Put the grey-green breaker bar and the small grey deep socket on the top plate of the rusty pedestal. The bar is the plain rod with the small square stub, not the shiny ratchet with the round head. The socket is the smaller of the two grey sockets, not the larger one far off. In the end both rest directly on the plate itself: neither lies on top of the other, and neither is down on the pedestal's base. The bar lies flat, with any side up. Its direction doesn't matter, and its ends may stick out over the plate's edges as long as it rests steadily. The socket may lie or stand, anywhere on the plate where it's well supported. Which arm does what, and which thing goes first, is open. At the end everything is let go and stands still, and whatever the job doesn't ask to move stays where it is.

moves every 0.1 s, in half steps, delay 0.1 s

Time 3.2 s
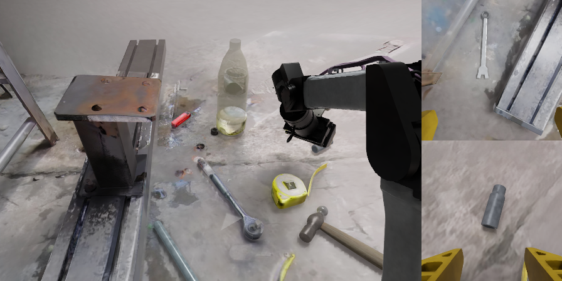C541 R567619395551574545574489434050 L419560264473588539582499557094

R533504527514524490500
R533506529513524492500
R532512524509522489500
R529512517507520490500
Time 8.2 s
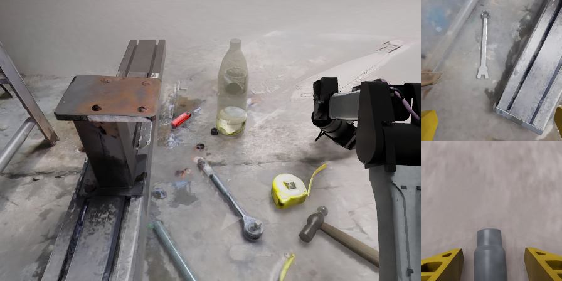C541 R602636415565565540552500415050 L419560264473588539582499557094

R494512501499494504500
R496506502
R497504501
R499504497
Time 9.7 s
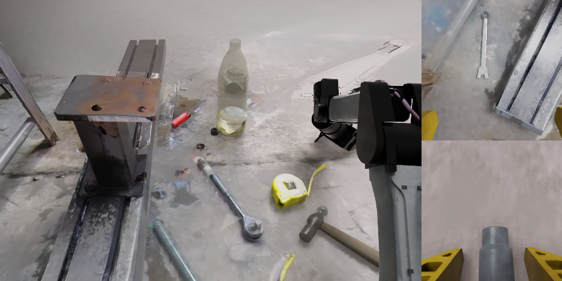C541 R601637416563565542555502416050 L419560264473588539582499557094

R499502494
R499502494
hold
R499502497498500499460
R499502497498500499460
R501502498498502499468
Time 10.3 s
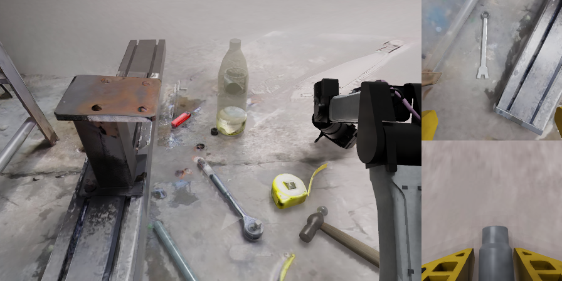C541 R601637416562566542555502417027 L419560264473588539582499557094

R501502498498502499477
R501502498498502499477
R501500498498502499477
R501486498
R501470498
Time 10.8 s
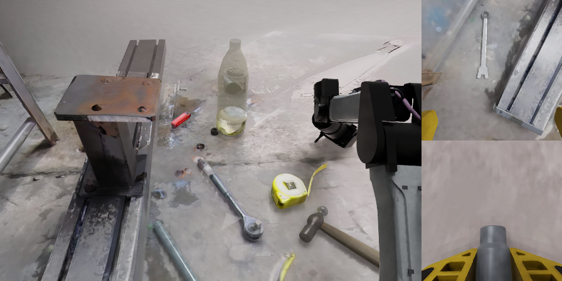C541 R601637416562566542555502417023 L419560264473588539582499557094

R494440498500494500490
R488412499501488498490
R461378493506476499490
R437344497514466497490
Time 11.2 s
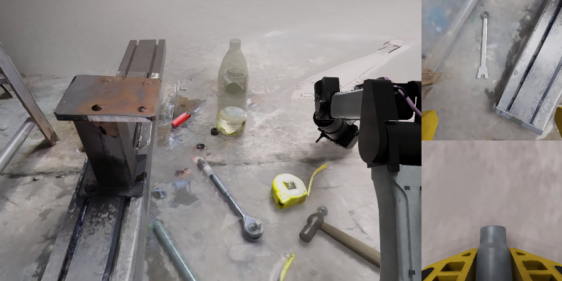C541 R599637412560571538558495419023 L419560264473588539582499557094

R450348514524472497490
R463364541532482495490
R444368537532476495490
R421370517529468496490
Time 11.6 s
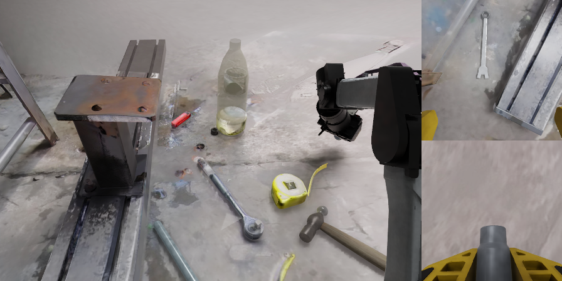C541 R593626407554573542567493426023 L419560264473588539582499557094

R430376518529472496490
R413348522535468497490
R443364534538478497490
R428366517533474498490
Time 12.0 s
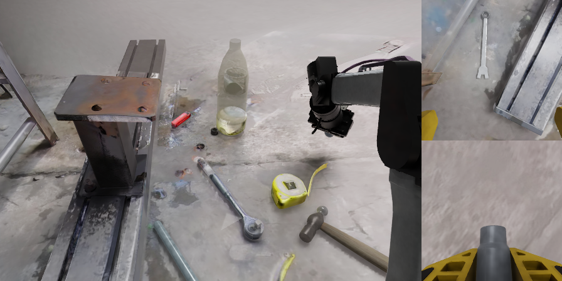C541 R582618403546574548577493437023 L419560264473588539582499557094

R407364510532466499490
R422378513532472499490
R408366508533468501490
R417370510533472501490
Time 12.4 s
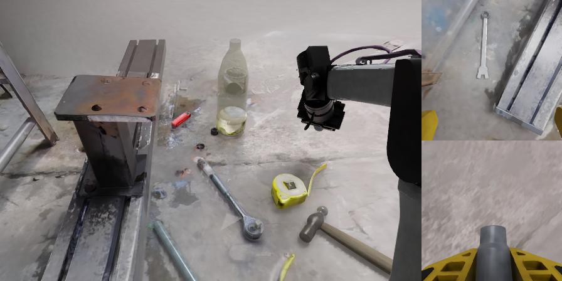C541 R570610399538574555586494449023 L419560264473588539582499557094

R417376502531470501490
R411376501531470501490
R431390510529478503490
R432392508531478504490
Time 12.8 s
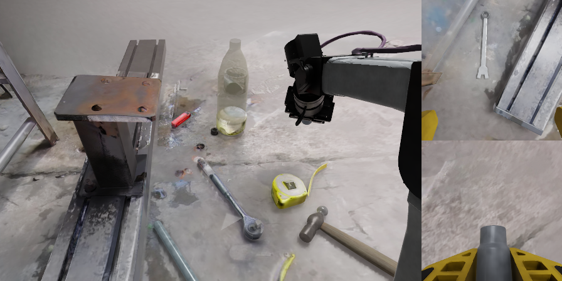C541 R558602396529574561593495463023 L419560264473588539582499557094

R431392507531476504490
R420382502531472504490
R431384507533478505490
R429384506533478508490
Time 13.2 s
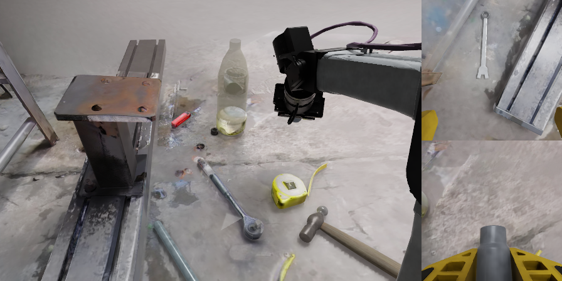C541 R549597392521574564596494474023 L419560264473588539582499557094

R427382505533476508490
R415374501533474508490
R426378506535478509490
R425370508536478512490
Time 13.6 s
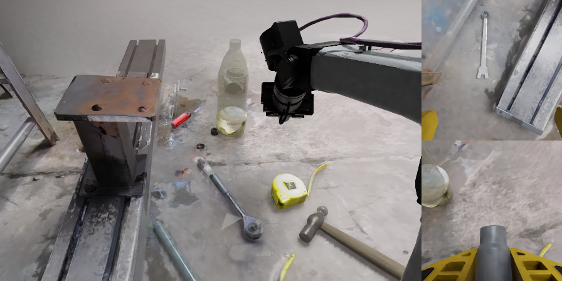C541 R539594387514575565599494486023 L419560264473588539582499557094

R423366507536476512490
R413358505537474513490
R427368509537478513490
R448378513536486514490
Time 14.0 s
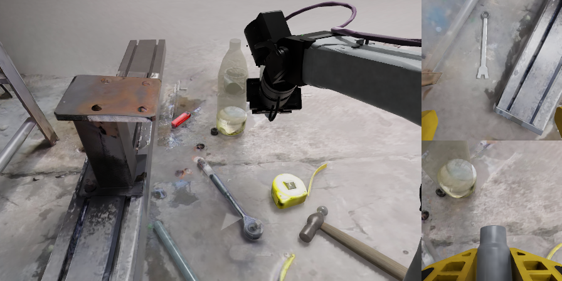C541 R530588384505575566600495498023 L419560264473588539582499557094

R447380511533484515490
R430372504535480516490
R410360498537474517490
R423370504537478517490
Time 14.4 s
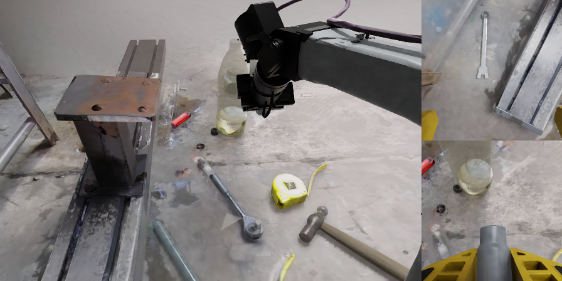C541 R523585381499575566600495507023 L419560264473588539582499557094

R446378509535486516490
R445380507534484518490
R428372500534480518490
R408364494536472519490
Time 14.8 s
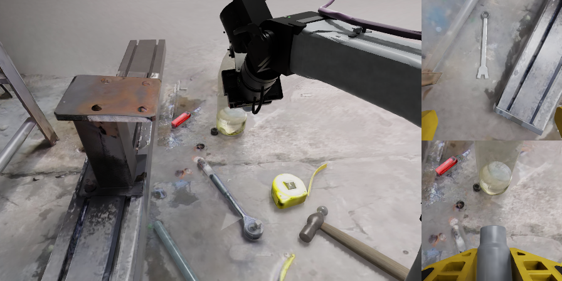C541 R516581379493575566599496516023 L419560264473588539582499557094

R422374498534478520490
R445392507531486518490
R445398504529484517490
R425390498529478517490
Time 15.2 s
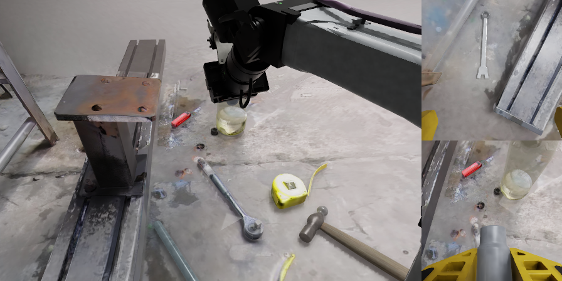C541 R507575375484574566596497526023 L419560264473588539582499557094

R402380492530472520490
R410392498530476520490
R411406496526476519490
R411418493524476518490
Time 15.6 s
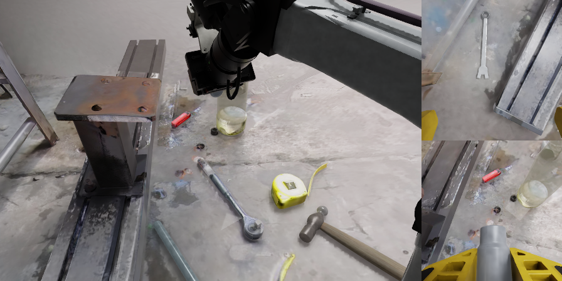C541 R497568371475571565593498537023 L419560264473588539582499557094

R397412489524472518490
R409412492524476521490
R409412492526476522490
R407416491525474524490
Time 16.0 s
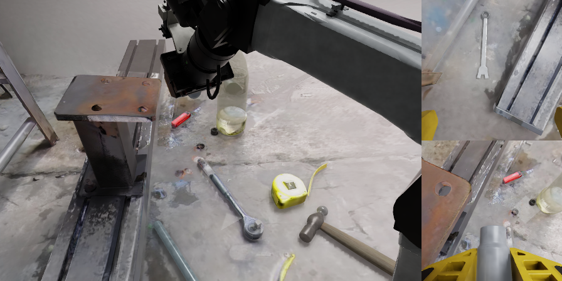C541 R486566367467572561587498549023 L419560264473588539582499557094

R393416487525472524490
R405418492523476523490
R404424489523474523490
R402426488522474524490
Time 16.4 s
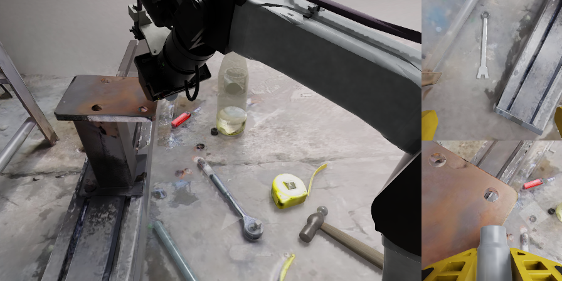C541 R475565363459572557581499559023 L419560264473588539582499557094

R396428483524472525490
R405426487524476525490
R412428492523476527490
R419422499524480528490
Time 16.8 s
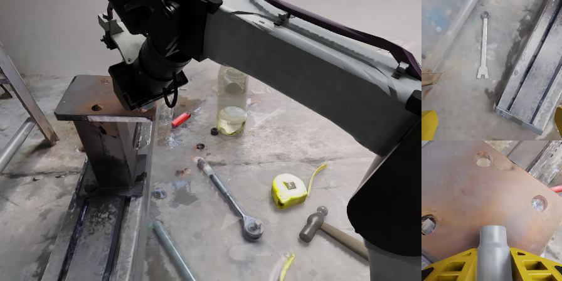C541 R465567358453572550573500569023 L419560264473588539582499557094

R422422501523482530490
R425420501525484531490
R430418501525486531490
R435420505523486530490
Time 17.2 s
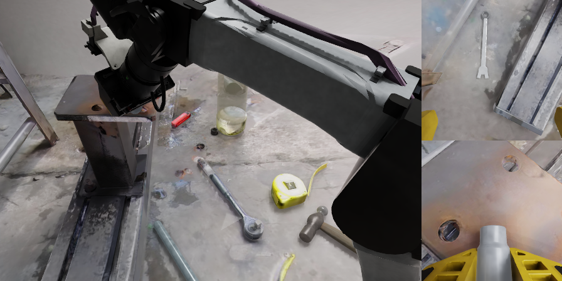C541 R460568356449572547568500573023 L419560264473588539582499557094

R435420507523488530490
R438422507523488530490
R439424505522490529490
R439424505522490529490
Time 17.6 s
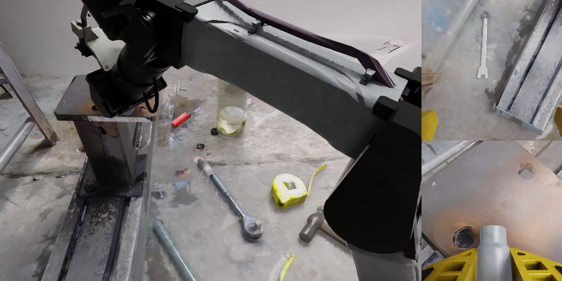C541 R457568355447572545565500576023 L419560264473588539582499557094

R443426506522490529490
R450426507520492528490
R456426509520494528490
R457426510520496528490
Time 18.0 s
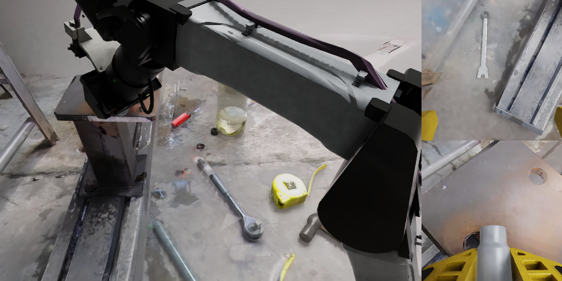C541 R455568354445571544563501578023 L419560264473588539582499557094

R459426511520496528490
R459426511520496528490
R461426512520496528490
R467432514519498525490
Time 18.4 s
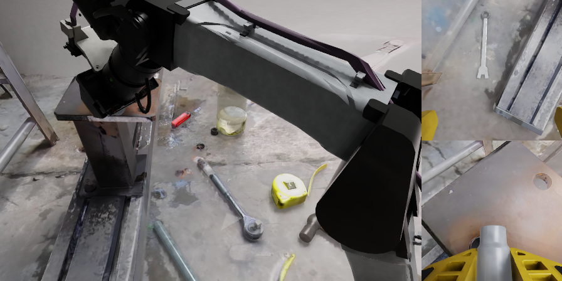C541 R453567354443569544562501578023 L419560264473588539582499557094

R476446515516500520490
R484462513512500515490
R491474511508500510490
R496484507506500506490
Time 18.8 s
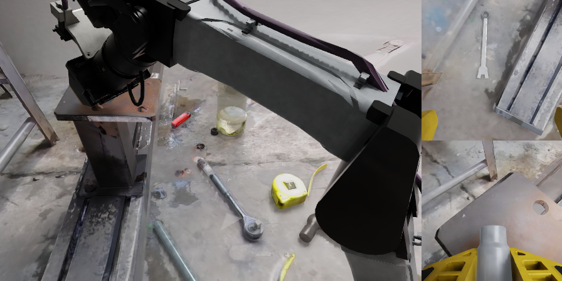C541 R449561355438562547561501579023 L419560264473588539582499557094

R499490504
R502494501
hold
R504500501
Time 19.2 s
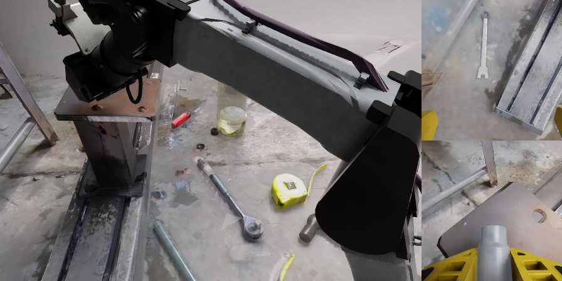C541 R448559356436560548561501579023 L419560264473588539582499557094

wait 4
R496512507
R487522513
R486526514
R483536515
R480546516
R480552516
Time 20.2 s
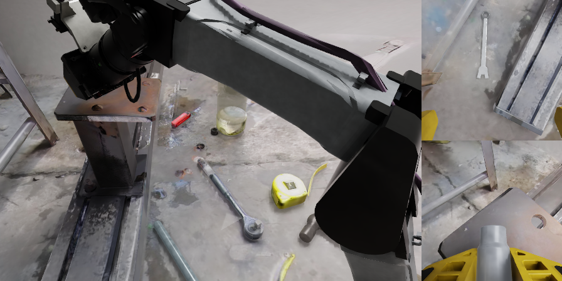C541 R447558357435558549561501579023 L419560264473588539582499557094

R483554515496498495490
R484554513496498495490
R487552513496498495490
R487548513
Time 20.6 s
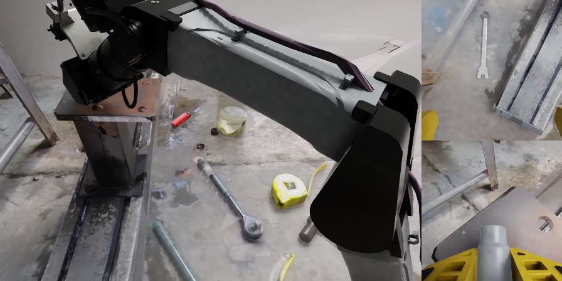C541 R445562358435558549560501580023 L419560264473588539582499557094

R489548512
R491544511495500497490
R493540510495500497490
R494534508
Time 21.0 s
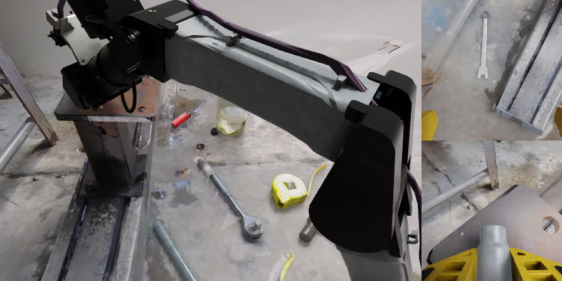C541 R445564358434558549560501580023 L419560264473588539582499557094

R496534509495500497490
R497534508494502494490
R497534508494502494490
R497532508496502495490
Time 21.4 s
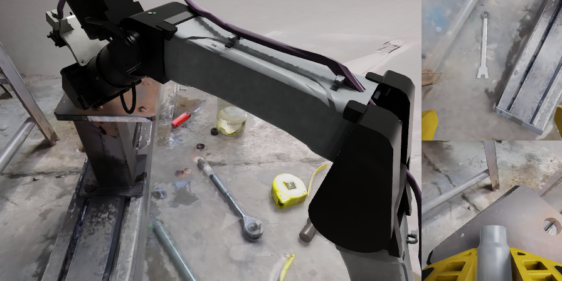C541 R444565358434558548560501580023 L419560264473588539582499557094

R500522507
R502508504
hold
hold
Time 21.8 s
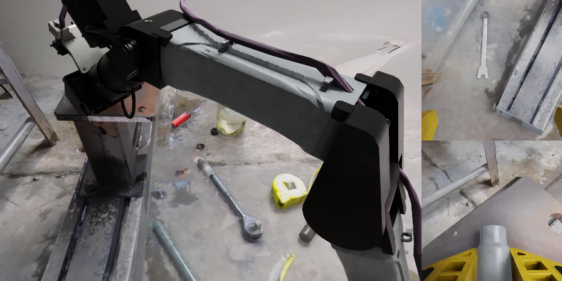C541 R444568359435560548560501580023 L419560264473588539582499557094

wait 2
R500500500500500500523
R500500500500500500523
R500500500500500500520
R502504497
